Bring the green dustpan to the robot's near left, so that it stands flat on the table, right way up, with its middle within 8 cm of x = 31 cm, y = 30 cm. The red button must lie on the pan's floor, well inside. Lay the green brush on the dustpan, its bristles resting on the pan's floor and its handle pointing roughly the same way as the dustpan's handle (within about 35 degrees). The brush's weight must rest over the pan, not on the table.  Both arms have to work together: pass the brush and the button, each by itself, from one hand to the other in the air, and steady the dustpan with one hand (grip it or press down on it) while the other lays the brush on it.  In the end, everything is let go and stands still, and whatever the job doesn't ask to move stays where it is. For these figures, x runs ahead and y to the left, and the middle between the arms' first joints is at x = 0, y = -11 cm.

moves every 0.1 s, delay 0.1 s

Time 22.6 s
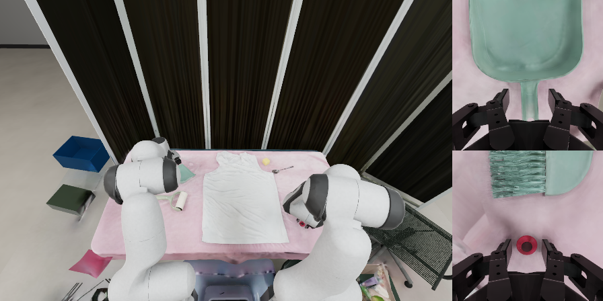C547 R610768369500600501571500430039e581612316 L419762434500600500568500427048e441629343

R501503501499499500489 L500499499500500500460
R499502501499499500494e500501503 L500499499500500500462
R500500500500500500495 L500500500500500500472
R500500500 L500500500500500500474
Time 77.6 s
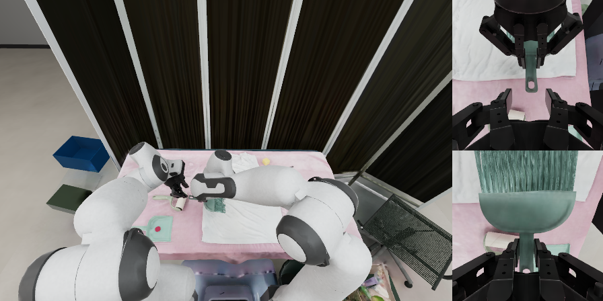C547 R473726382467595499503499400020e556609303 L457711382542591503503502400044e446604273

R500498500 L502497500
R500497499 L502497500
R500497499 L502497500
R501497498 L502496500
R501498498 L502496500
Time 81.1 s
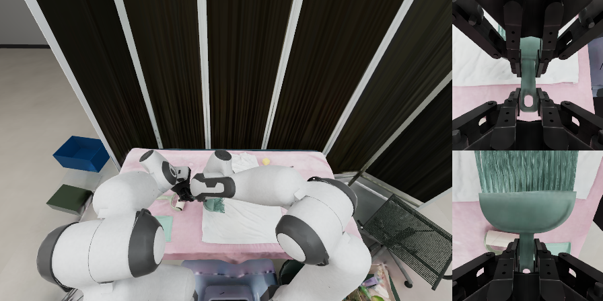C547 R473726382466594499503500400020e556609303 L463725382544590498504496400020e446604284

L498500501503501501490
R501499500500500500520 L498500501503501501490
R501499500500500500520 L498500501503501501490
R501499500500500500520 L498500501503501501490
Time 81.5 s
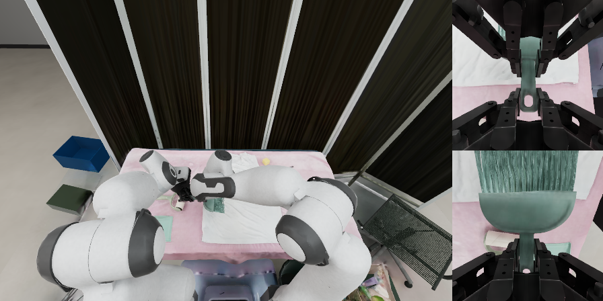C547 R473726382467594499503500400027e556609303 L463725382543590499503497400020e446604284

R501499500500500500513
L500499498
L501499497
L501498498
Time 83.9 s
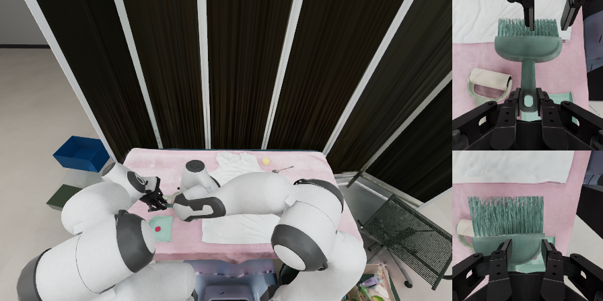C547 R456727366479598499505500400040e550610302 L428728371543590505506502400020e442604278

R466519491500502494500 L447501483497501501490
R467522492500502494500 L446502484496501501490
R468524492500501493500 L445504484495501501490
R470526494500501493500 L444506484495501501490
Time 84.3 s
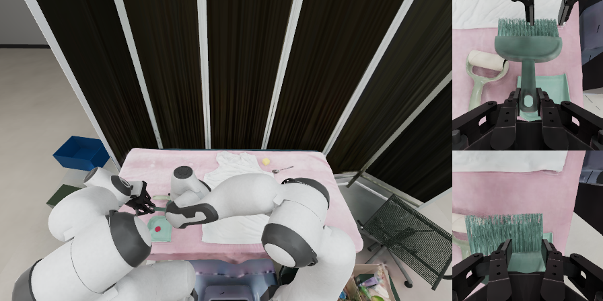C547 R448732361483599499505500400040e544613305 L414727366543590507508504400020e441604278

R472529496501502493500 L443508484495501501490
R474531499501502494500 L442509483494501501490
R476533500501502493500 L443509482494501501490
R478535503501502493500 L445517483494502501490
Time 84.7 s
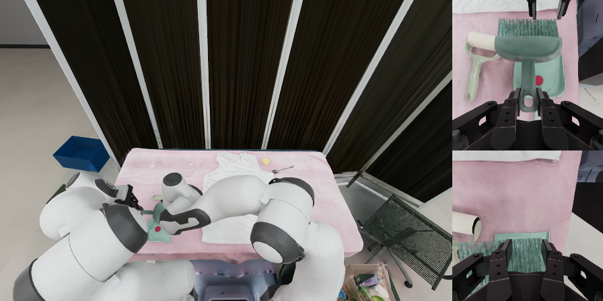C547 R443740358488599499505499400040e538617308 L400728362543590509510505401020e439604282

R480536505502502493500 L448524484494502501490
R481535506502502494500 L453529485494502500490
R484527506502502495500 L465525490494502500490
R485527506502501495500 L476525495495501500490
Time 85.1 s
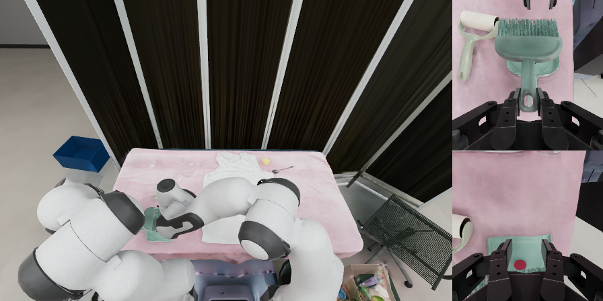C547 R440749357493600498504499400040e532622311 L389734357542591507509504400020e436605289

R486526507502501495500 L484524499495501500490
R486526507502501495500 L487524501496500500490
R487525506502502495500 L488523501497500500490
R488521506502502495500 L488520502
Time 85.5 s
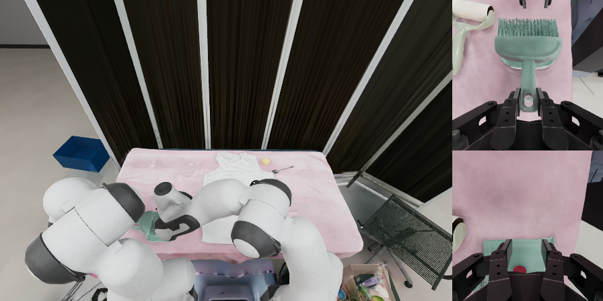C547 R438755358495600498505499400040e528626312 L387739356542590506509502400020e434606295

R489518506502502496500 L489515502
R489515506502501496500 L489510502
R490515506503501496500 L490507502
R491515505503501496500 L490505503
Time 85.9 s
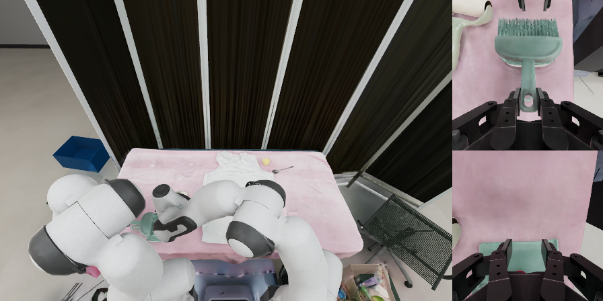C547 R437758358497600498505498400040e525629313 L387741356542590505509502400020e433606298

R491515505503502496500e488515508 L491505502
R491514504502502496500e490514508 L491506502
R491511504502502497500 L492506502
R491508503 L492506502
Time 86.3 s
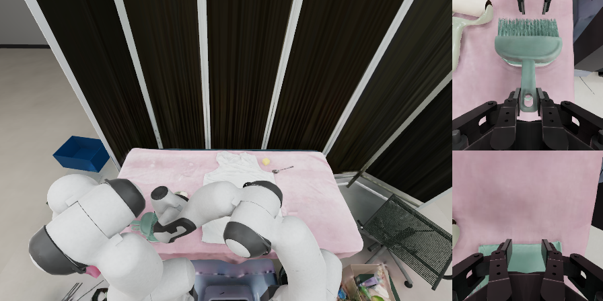C547 R437761358499600500505500400040e524630314 L387741356542590505509502400020e433606298

R492506503 L492506502
R492505503 L492506502
R492505502 L492506502
R493505502 L492506502
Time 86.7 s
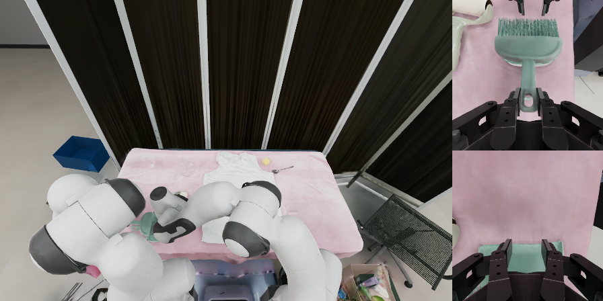C547 R436761358499600500504500400040e523631314 L386741357542591505509502400020e433607299

R495505502 L494505501
R496504502 L496503500
R496504502
R496503502
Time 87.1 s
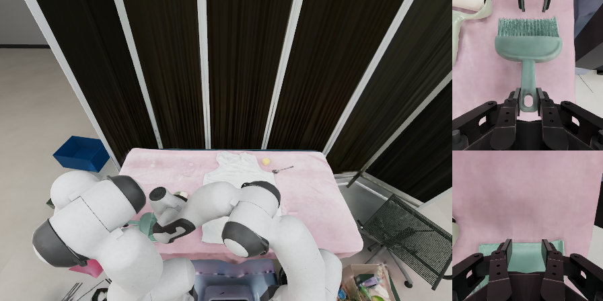C547 R436761358499600500504500400040e523631315 L384743357542591504508500400020e432607302

R496503502
R496504502 L501498499
R496504502 L501498499
R496504502 L502498500
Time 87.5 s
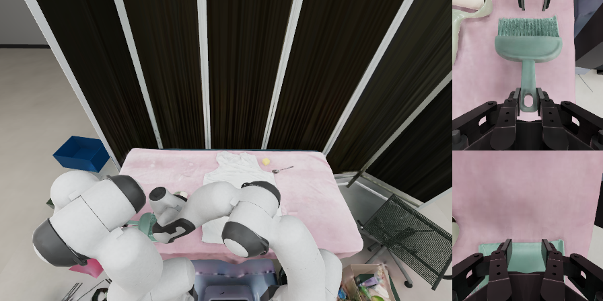C547 R436761358499600500504500400040e523631315 L384743357542591504509500400020e432607302

R496504502 L502498500
R496504502 L502498500
R496503501 L502498500
R497502501 L502498499
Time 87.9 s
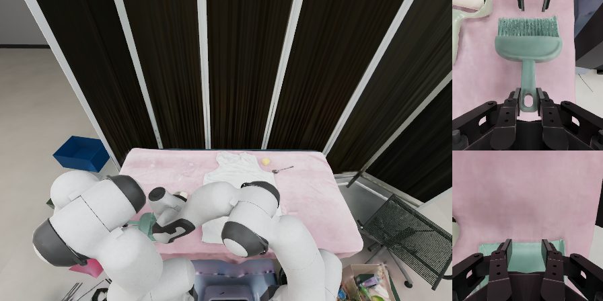C547 R435762359500600501503501400040e522632315 L384743357542591504509500400020e432607302

R498501501 L502499499
L502499499
L502499499
L502499499
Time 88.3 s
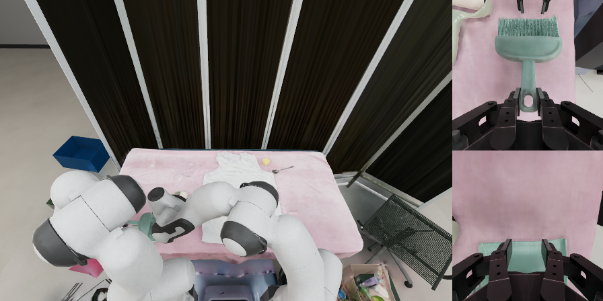C547 R435762359500600501503501400040e522633315 L384743357542591504509500400020e432607302

L502499499
hold
hold
hold
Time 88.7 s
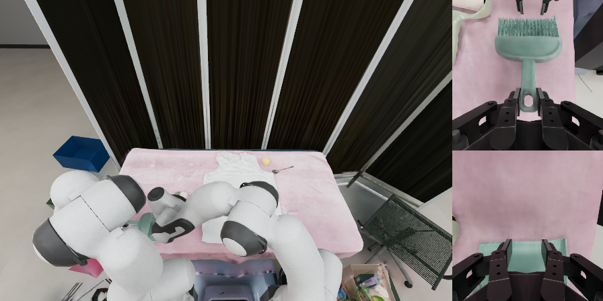C547 R435762359500600501503501400040e522633316 L384743357542591503508500400019e432607302

hold
R497507501 L502502500
R493515502 L503505500
R493517501 L506511500
R494516501 L509517499500500499490
R495513501 L510522498
R496509501 L509525497
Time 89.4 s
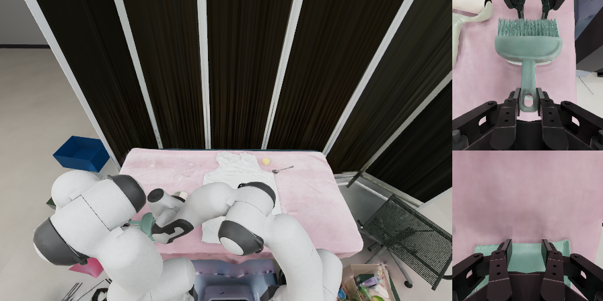C547 R434767359501600500503500400040e520636317 L387745357544590504509500400019e432608303

R496505501 L505521497
R496505501 L503519498
R496505502 L502516499500500501490
R496505501 L500513499
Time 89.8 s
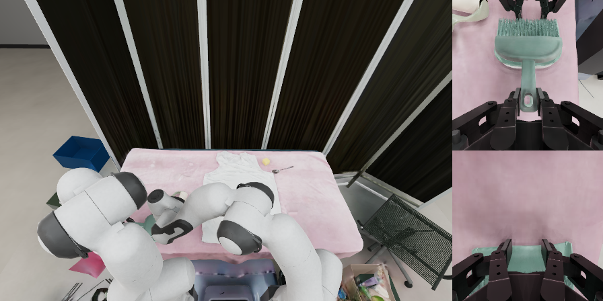C547 R434768359502600500503500400040e520637317 L389749357545589503508500400019e431609306

R498508501 L499514499
R500510500 L498514499
R500510500 L497513499
R500510500 L497514499
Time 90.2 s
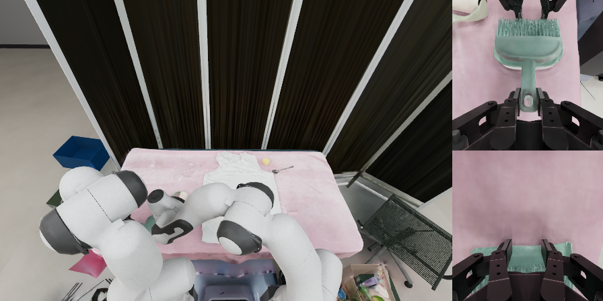C547 R434768359502600500503500400040e520637317 L390751357546589504508500400019e431609308

R500510500 L496515499
R500510500 L496513499
R500510500 L496511499
R500510500 L496508499
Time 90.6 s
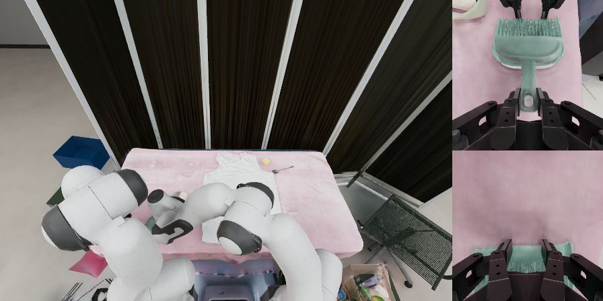C547 R434768359502600500503500400040e520637317 L390753357546589504508500400019e430610310

R500510500 L496506499
R500509500 L497505499
R500510500 L498504500
R500510500 L498504500
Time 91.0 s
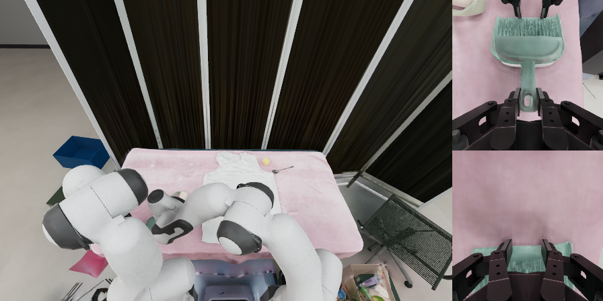C547 R434768359502600500503500400040e520637317 L390754357545589504508500400019e430610311

R500509500 L498504500
R500509500 L498504499
R500509500 L498504499
R500509500 L498503499
R500509500 L499503499
R500509500 L499502499
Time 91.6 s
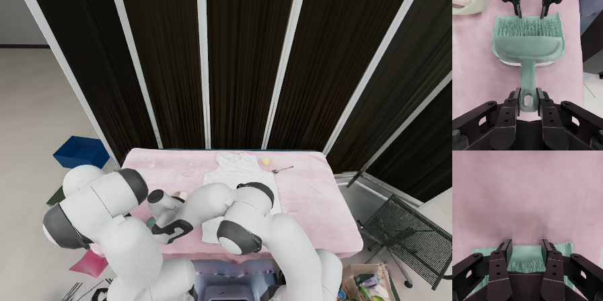C547 R434768359502600500503500400040e520637317 L389754357545589504508500400019e430611311

R500510500 L499502499
R500509500 L499502499
R500510500 L499502499
R500509500 L499502499
R500509500 L500502499
R500510500
R500509500
R500509500
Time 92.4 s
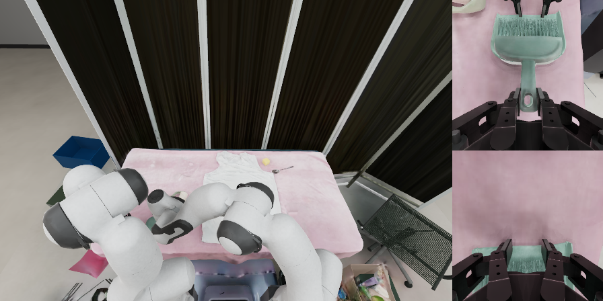C547 R434768359502600500503500400040e520637317 L389754357544590504509500400019e430611311

R500510500
R500510500
R500509500 L500501499500500500523
R500509500 L500501499500500500523
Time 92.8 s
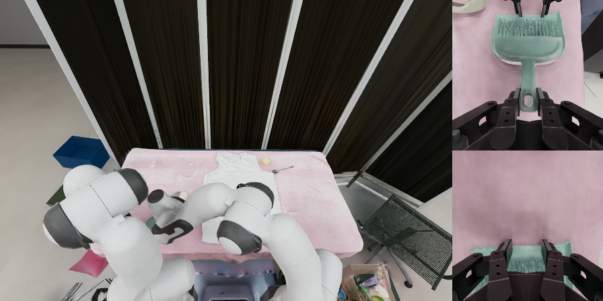C547 R434768359502600500503500400040e520637317 L389754357544590504509500400020e430611311

R500510500 L500501499500500500523
R500510500 L500500500500500500514
R500509500
R500509500 L499498501
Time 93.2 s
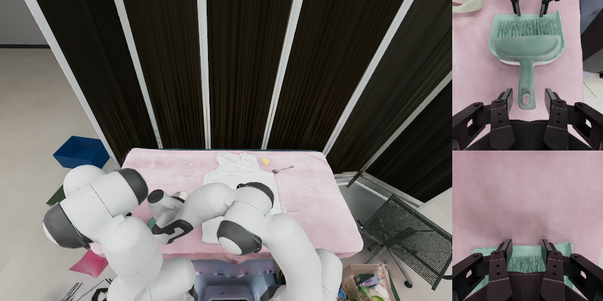C547 R434768359502600500503500400040e520637317 L389755356544590504508500400043e430611311

R500509500 L499498501
R500509500 L499498501
R500509500 L499498501
R500509500 L499498501
R500509500 L499498501
R500509500 L499498501
R500509500 L495490501
R500509500 L491481501
R500497500 L483465500
R500484500 L479451498
R504466500 L476441496
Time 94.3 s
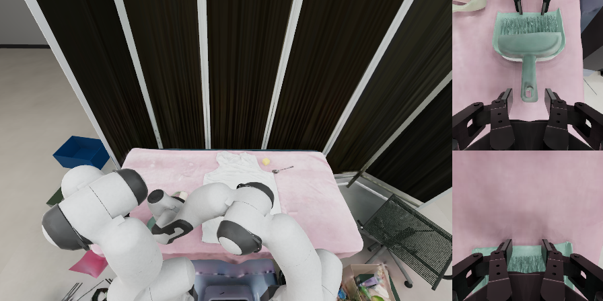C547 R434768359502600500503500400040e520636317 L385750357543590504507501400043e430610308

R509448500 L476436495
R518443499 L482446495
R527446496 L489459495497499499500
R532456493 L495472494496499499500
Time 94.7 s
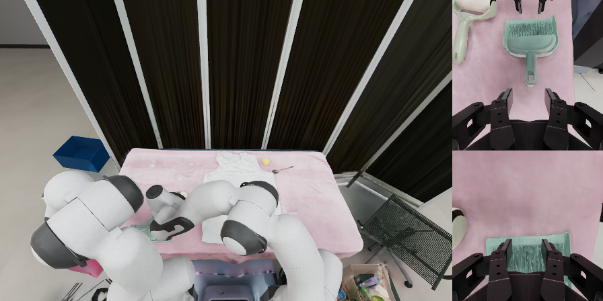C547 R434756362500600502502502400040e524631315 L378735357543590507508503400043e431607301

R532467490 L498482494496499499500
R528476489498498500500 L499487494496499499500
R524481489497498500500 L500490493496499499500
R522484489497498500500 L501491493496500499500
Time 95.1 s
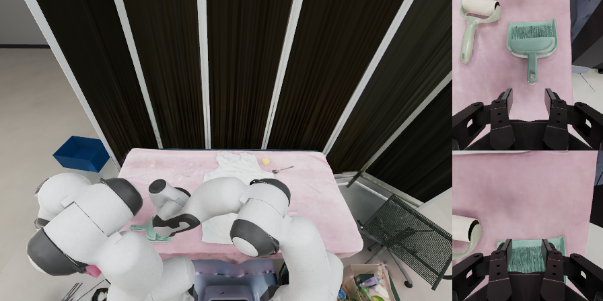C547 R440750362500600503501503400040e529625313 L377732357544590507508503400043e432607299

R520485490497498500500 L501492493496500500500
R519485490497498500500 L501492493496500500500
R518484490497498500500 L502492494496499500500
R517484490498498501500 L502492494496499499500
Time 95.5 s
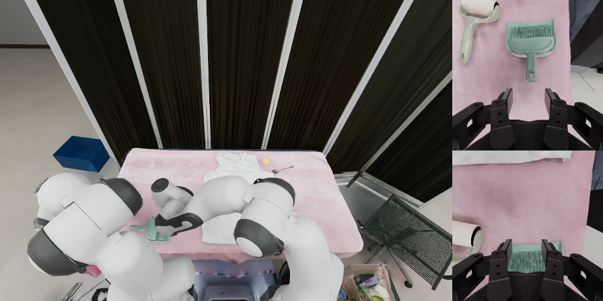C547 R443748362501600503501503400040e531623312 L376732357543590506508503400043e432607298

R516485490498498501500 L502492494496499499500
R514487490497498501500 L502493494496499499500
R512489490497498501500 L502493494496499499500
R511490491497498501500 L502493494496499500500
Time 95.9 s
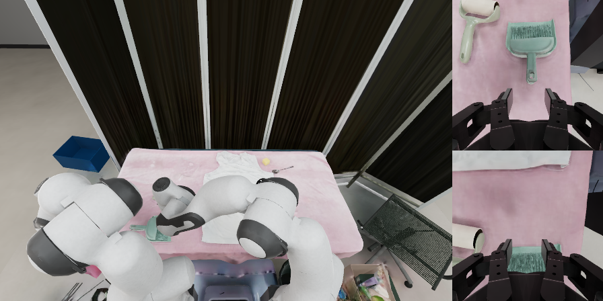C547 R444746362501600503501503400040e532622311 L377732357544590506508503400043e432607298

R510491491498498501500 L502493494496499500500
R509491491498498501500 L502493494497500500500
R509491491498498501500 L502493495497500500500
R508491491498498501500 L502493495497500500500
R508491491498498501500 L502493495497500499500
R508491491498498501500 L502493495497500499500
R508491492498498501500 L502493495497500499500
R508491492498498501500 L502493495497500499500
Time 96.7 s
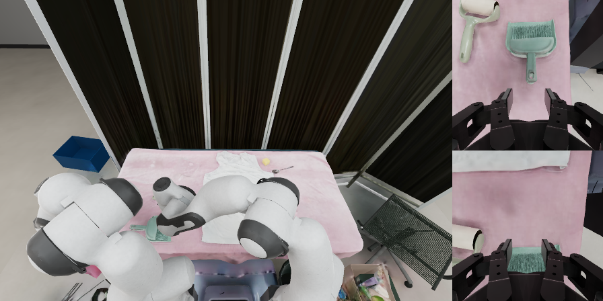C547 R445746361501600502502502400040e533621311 L377732357544590506508502400043e432607298

R508492493 L502493495497500499500
R507493494 L501493495497499500500
R506494494 L500495496
R506495495 L500497498
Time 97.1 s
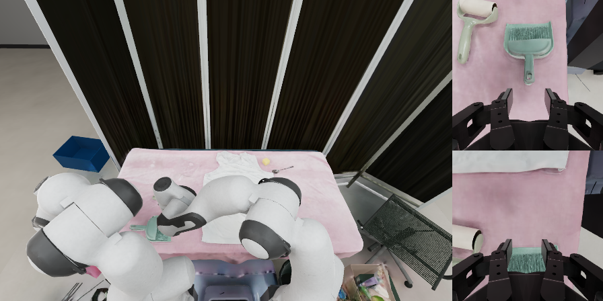C547 R445745361501600502502502400040e534621310 L377730356544590504508500400043e432607298

R505495495 L501498498
R505495496 L501499498
R504496497 L501500498
R504496497
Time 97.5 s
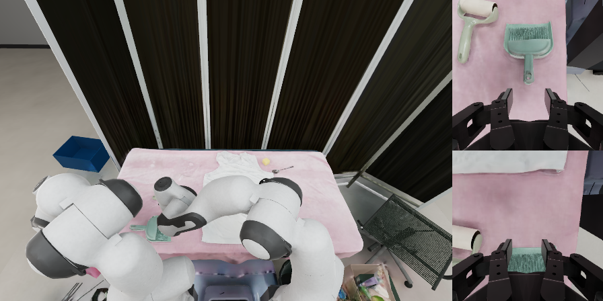C547 R446745360501600502503502400040e534620310 L377730356544590504508500400043e432606297

R504497497
R504497497
R504497497
R503497498
R503497498
R503497498
